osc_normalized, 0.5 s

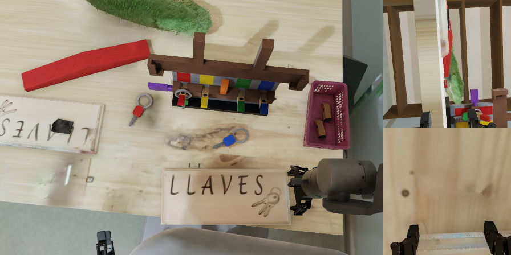R 248 -168 13, -1 5 -100, -99 -17 0, 72. L 74 245 8, 94 35 0, 0 1 100, 41. Camera 130 53 841, 27 5 -96, 17 -99 0

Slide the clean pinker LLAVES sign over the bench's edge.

[-0.060, 0.298, 0.002, -0.003, -0.002, 0.003, -0.99, 0.000, 0.000, 0.000, 0.000, 0.000, 0.000, -0.14]
